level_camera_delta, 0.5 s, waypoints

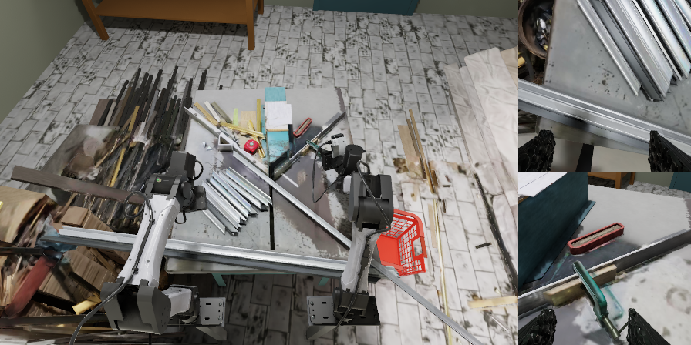R 244 925 714, -27 36 89, 96 1 28, 46. L -221 794 412, -6 94 32, 98 0 18, 60. Camera 1046, -2 83 55, 100 2 0

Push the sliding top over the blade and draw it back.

R499506498499498499501 L500500500500500500500
